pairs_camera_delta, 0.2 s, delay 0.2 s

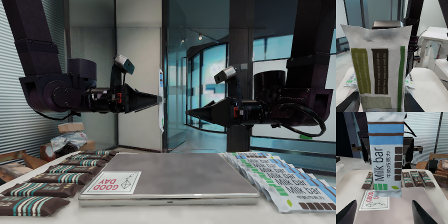R 58 2 353, -100 1 1, 1 -1 100, 62. L -24 -27 355, 100 -1 0, 0 3 -100, 49. Camera 181, 0 -100 -5

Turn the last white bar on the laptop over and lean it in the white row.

R: position x=+0 y=-4 z=+2 rotation rx=+1.1 ry=+1.0 rz=+0.2 grip=+1 | L: position x=+1 y=-7 z=+1 rotation rx=+0.2 ry=+0.0 rz=-1.0 grip=-43
